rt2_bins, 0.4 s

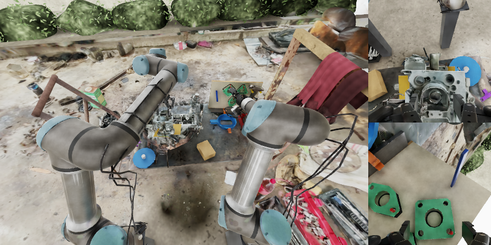R 756 -354 220, 93 15 -32, 16 64 75, 79. L 554 102 287, -39 3 -92, 14 99 -3, 56. Camera -43 26 924, 63 -4 -77, -8 -100 -2

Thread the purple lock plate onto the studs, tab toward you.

0 128 128 128 128 128 128 27 131 128 135 128 128 128 143
